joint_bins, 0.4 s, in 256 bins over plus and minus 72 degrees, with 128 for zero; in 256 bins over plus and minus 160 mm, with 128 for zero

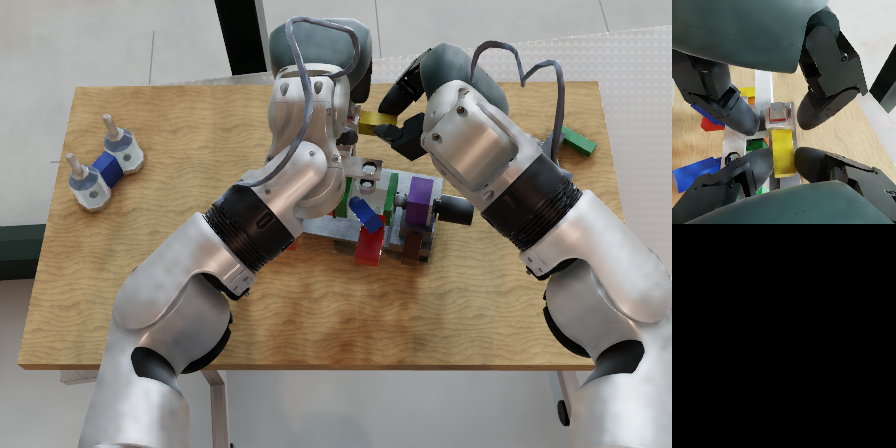R joints -83 -26 51 27 42 72 -17, 410 -21 221, 12 73 -67, 96 -25 -9, 14, tips -25 68 122, -23 89 119, -53 37 50. L joints -79 16 -49 31 35 47 -35, 413 6 230, -2 -29 -96, 97 -24 6, 33, tips 19 60 120, 21 100 117, 49 35 46. Camera 1 3 803, 46 3 -89, 1 -100 -3

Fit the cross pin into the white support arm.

127 128 129 129 128 129 129 95 128 128 128 128 128 128 128 128 128 127 142 132 115 125 126 116 111 128 127 128 128 129 128 128 128 128
